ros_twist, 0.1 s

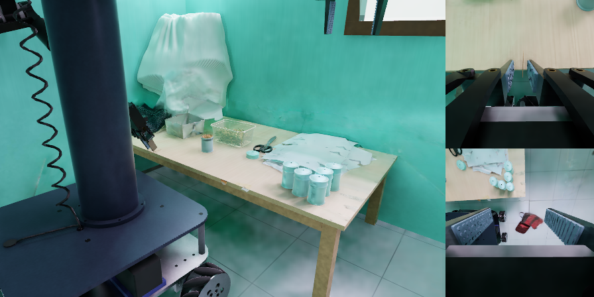R 316 -492 444, 3 2 -100, 2 -100 -1, 84. L 283 223 29, 49 3 -87, 6 -100 0, 23. Camera -319 -758 452, 67 65 -36, 70 -72 0

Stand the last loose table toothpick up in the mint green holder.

right_twist: {linear: {x: 0.000, y: 0.000, z: 0.000}, angular: {x: 0.00, y: 0.00, z: 0.00}}
right_gripper: {position: 0.084}
left_twist: {linear: {x: -0.030, y: -0.013, z: 0.013}, angular: {x: -0.02, y: -0.81, z: 0.06}}
left_gripper: {position: 0.026}
